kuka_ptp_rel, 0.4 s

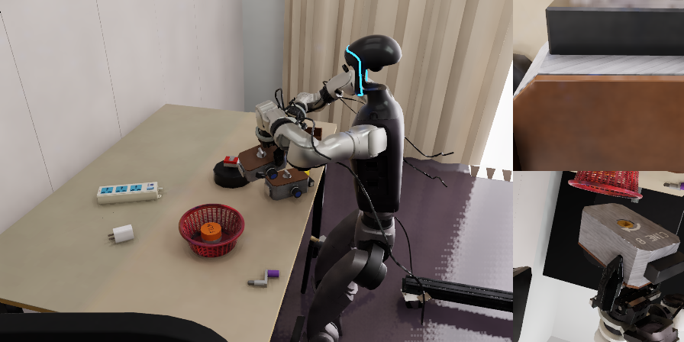R joints -80 -68 117 26 -86 52 -61, 304 -105 147, 16 95 -26, -97 11 -22, 81. L joints -89 69 -64 -10 -22 2 -78, 267 89 161, 2 -37 -93, -71 65 -28, 74. Camera -97 1120 756, 32 -80 -51, -93 -37 0

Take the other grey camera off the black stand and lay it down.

R: PTP_REL {A1 0.00, A2 -0.02, A3 0.05, A4 0.00, A5 0.00, A6 -0.03, A7 0.01}
R: GRIP(81.8)
L: PTP_REL {A1 2.14, A2 3.10, A3 -2.68, A4 -0.06, A5 7.10, A6 -8.88, A7 -2.88}
L: GRIP(33.1)
